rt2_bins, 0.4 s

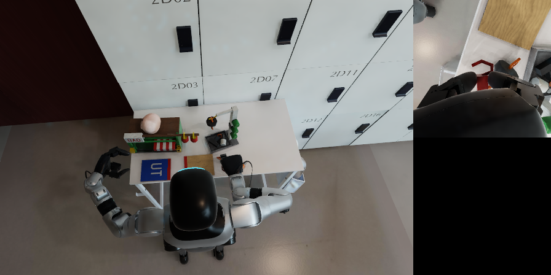R 252 -129 56, 25 6 -97, 90 36 25, 14, tips -14 76 125, -14 98 123, -50 44 58. L 264 278 172, 11 -98 -16, 99 11 -2, 57, tips 13 50 125, 15 116 132, 46 41 54. Camera -126 -34 1085, 46 -1 -89, -7 -100 -2

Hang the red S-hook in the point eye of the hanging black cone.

0 147 121 148 95 90 158 255 128 128 128 128 128 128 128 128 128 128 128 128 128 128 128 86 128 128 128 128 128 128 128 128 128
